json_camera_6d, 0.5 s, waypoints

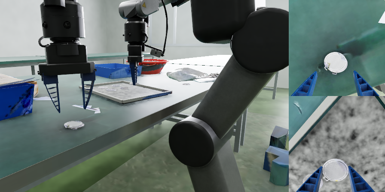R -40 -61 889, 0 97 23, -8 23 -97, 41. L -172 23 519, 0 97 23, 88 -11 47, 55. Camera 191, 0 -97 -23
{"right": {"position": [-0.040, -0.061, 0.889], "rotation": [0.997, 0.017, -0.075, -0.076, 0.227, -0.971], "gripper": 0.041}, "left": {"position": [-0.172, 0.023, 0.519], "rotation": [-0.481, -0.206, 0.852, 0.877, -0.112, 0.467], "gripper": 0.055}}

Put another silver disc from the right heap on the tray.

{"right": {"position": [-0.041, -0.049, 0.892], "rotation": [0.997, 0.018, -0.073, -0.075, 0.227, -0.971], "gripper": 0.035}, "left": {"position": [-0.172, 0.044, 0.524], "rotation": [-0.481, -0.206, 0.852, 0.877, -0.112, 0.468], "gripper": 0.056}}
